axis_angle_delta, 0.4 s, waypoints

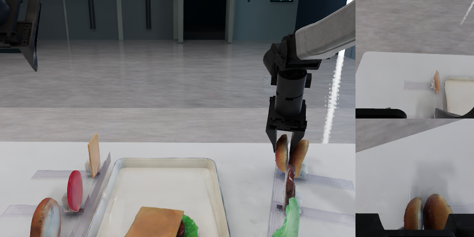R 436 -252 76, 38 -14 -91, -34 -94 0, 32. L 338 301 295, 76 0 -65, 1 -100 0, 73. Camera -256 7 413, 94 -1 -35, -1 -100 0

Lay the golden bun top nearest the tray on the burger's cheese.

right position: -0.1 0.0 -0.1; rotation: -0.95 0.30 0.07 0.3; gripper: 2.5
left position: 0.0 0.0 0.0
